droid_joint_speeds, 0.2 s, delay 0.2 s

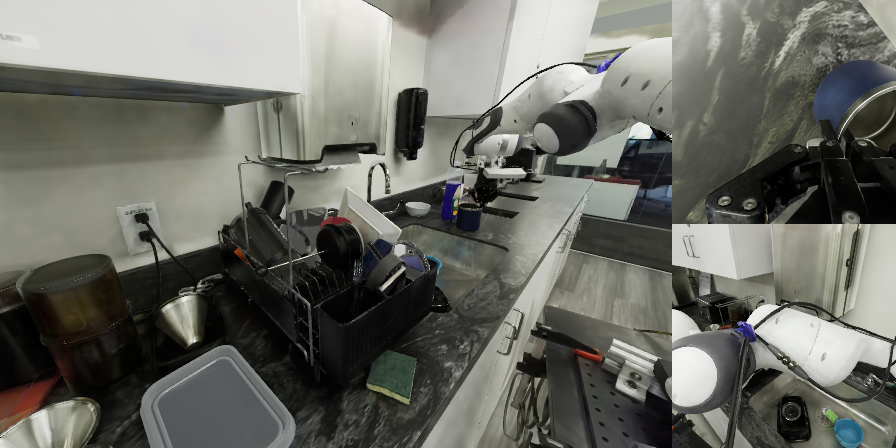R joints -43 68 -34 -51 34 113 -17, 406 -685 94, 2 -2 -100, 82 57 1, 6. Camera 305 480 402, 54 -77 -34, -82 -58 -1

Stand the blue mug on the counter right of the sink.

[-0.01, -0.02, 0.03, -0.03, -0.02, 0.02, -0.02, 1.00]
